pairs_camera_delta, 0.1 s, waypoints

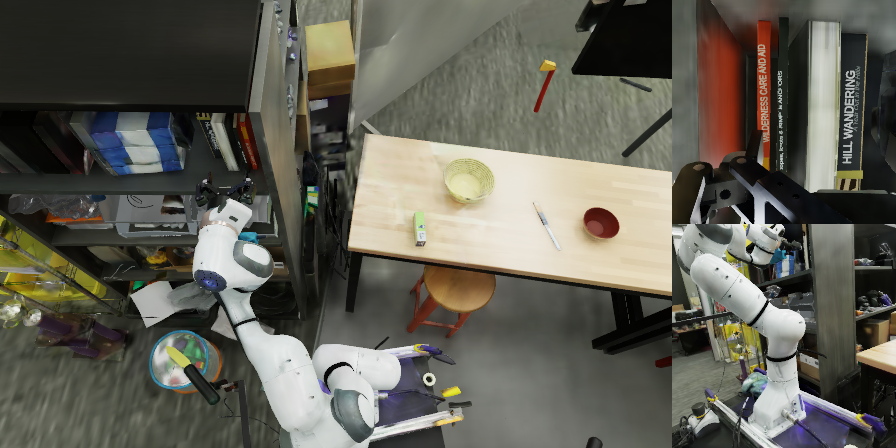R -283 -133 1135, -5 -75 66, -100 4 -3, 87. Camera 1564, 1 -45 -89

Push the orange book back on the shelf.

position x=+0 y=-13 z=+18 rotation rx=+0.0 ry=-0.3 rz=-0.1
